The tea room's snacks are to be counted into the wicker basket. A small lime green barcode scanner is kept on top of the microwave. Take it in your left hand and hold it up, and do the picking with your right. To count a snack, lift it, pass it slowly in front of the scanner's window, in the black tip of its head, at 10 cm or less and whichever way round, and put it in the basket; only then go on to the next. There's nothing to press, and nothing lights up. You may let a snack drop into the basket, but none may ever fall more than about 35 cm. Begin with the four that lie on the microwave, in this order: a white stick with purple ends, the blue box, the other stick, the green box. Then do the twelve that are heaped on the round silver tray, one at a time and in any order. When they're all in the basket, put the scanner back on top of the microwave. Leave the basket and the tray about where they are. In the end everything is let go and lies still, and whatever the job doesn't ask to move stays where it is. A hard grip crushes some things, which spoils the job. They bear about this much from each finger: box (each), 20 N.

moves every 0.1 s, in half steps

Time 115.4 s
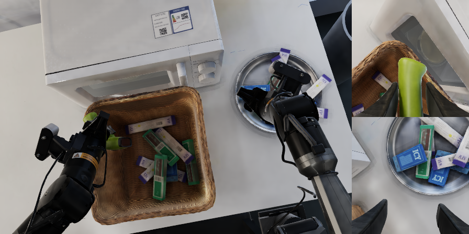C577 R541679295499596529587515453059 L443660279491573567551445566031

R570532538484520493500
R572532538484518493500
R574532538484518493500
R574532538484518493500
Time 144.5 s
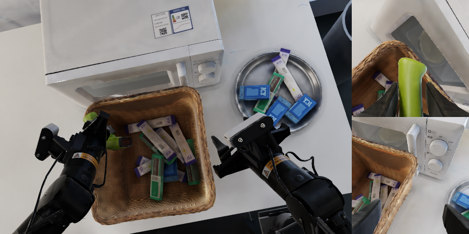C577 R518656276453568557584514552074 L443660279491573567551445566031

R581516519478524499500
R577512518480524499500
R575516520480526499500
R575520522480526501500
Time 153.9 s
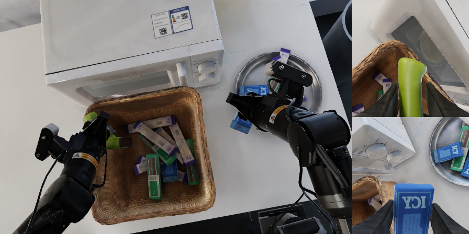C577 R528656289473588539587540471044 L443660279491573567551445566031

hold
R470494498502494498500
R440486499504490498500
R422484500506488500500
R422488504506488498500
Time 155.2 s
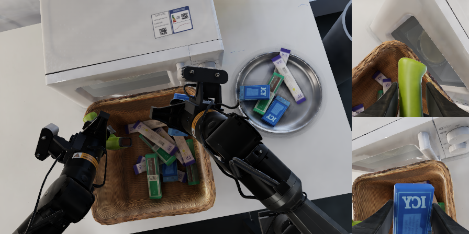C577 R490647285463584540591541499044 L443660279491573567551445566031

R421496485512484499500
R426500470512482499500
R432502462512482499500
R448504469510488499500
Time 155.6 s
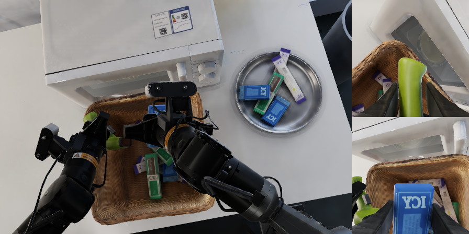C577 R480646279459582540591541510044 L443660279491573567551445566031

R463504474508494498500
R479506479506498500500
R489506483
R495508484
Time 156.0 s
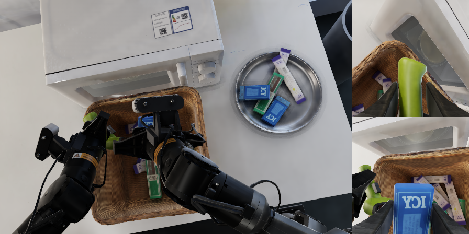C577 R475647273458581540591540514044 L443660279491573567551445566031

R499504480
R499502478
R499502478
R503504478
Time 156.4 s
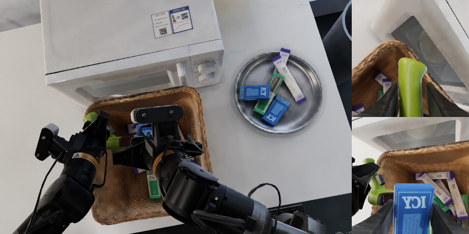C577 R474646269457581540590541515044 L443660279491573567551445566031

R505508478
R519534477
R531560478
R529558488
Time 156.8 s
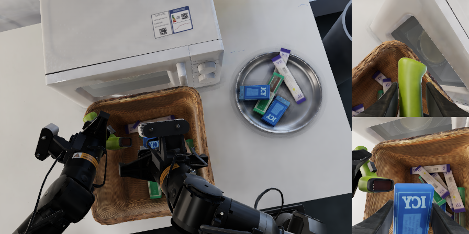C577 R478652264458582540591540514044 L443660279491573567551445566031

R514534497504502500516
R502510504506500502516
R498502506504500502509
R498502506
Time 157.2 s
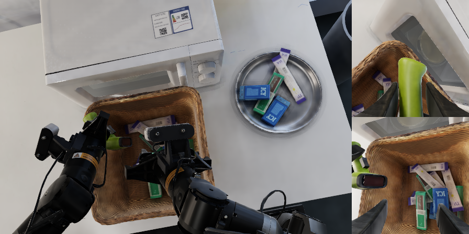C577 R479654263458581541590540514059 L443660279491573567551445566031

R500506506
R500506504
R525512519502498496500
R550516533500494492500
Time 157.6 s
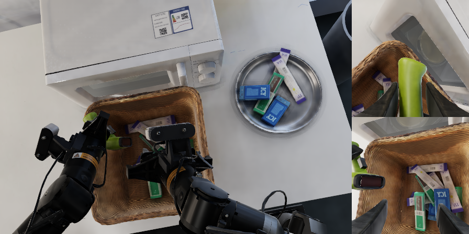C577 R479654264458581541591540515059 L443660279491573567551445566031

R568518544501492488500
R572518542499490488500
R572520542497488488500
R572520540497488490500
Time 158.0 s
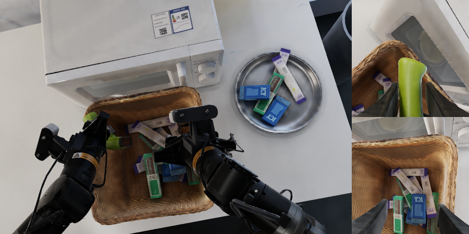C577 R493657273462584540593533519059 L443660279491573567551445566031

R570522540497488490500
R572522538497488490500
R570524538497488490500
R570526536495488490500
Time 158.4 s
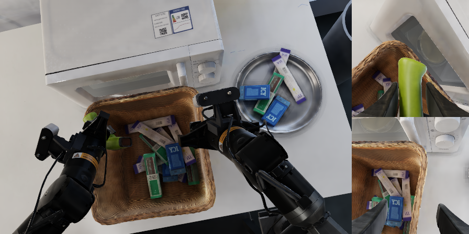C577 R505661281465586538593527524059 L443660279491573567551445566031

R570530536495488488500
R570532534493488488500
R570538534493486488500
R570544534491486487500
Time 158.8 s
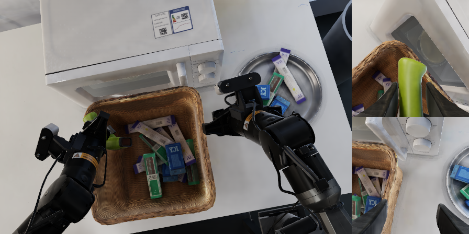C577 R516663287469588536593522529059 L443660279491573567551445566031

R568546534491488487500
R566548536491488489500
R564548536491488489500
R564550534491488489500
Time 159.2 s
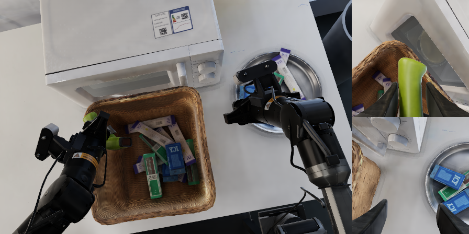C577 R528669294473591533593515534059 L443660279491573567551445566031

R564550534491490489500
R564550536492490492500
R562548540492490492500
R562546544496490492500
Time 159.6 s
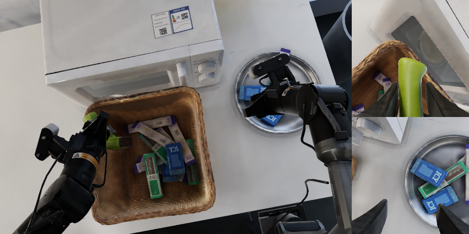C577 R539677299478594527592510539059 L443660279491573567551445566031

R562544546496490492500
R563542548498490492500
R563544548498490492500
R565544548499490490500
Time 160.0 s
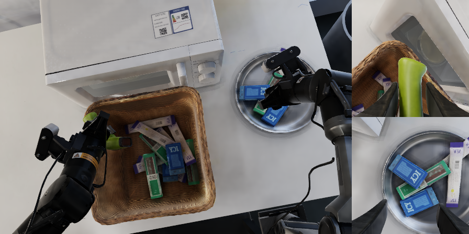C577 R551686306482595524589506544059 L443660279491573567551445566031

R562542544499492490500
R546530533500494494500
R540526528500494494500
R535524526500494494500
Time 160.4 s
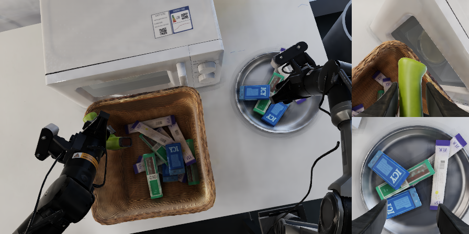C577 R558691311485596523588502548059 L443660279491573567551445566031

R533522526498496496500
R531520522498496496500
R527516518
R523514515
